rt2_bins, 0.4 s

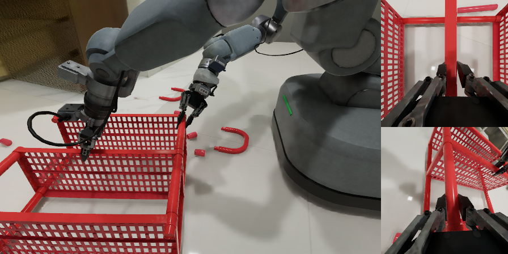R 390 199 188, 29 72 -63, 83 13 54, 20. L 611 374 182, 42 7 -90, 16 -99 0, 20. Camera 255 755 554, 16 -83 -54, -98 -18 0

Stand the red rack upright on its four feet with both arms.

0 128 127 128 128 128 128 255 128 128 129 128 127 128 255
